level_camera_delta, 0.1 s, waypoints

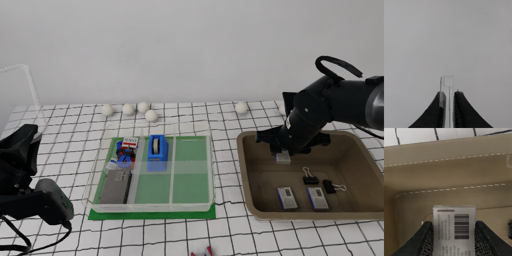R 200 447 348, 4 95 30, 100 -1 -10, 30. L -264 276 254, 6 0 100, 0 100 0, 6. Camera 546, -2 73 69, 100 3 0

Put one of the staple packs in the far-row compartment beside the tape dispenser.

R498491498501499501494 L500500500499500499494
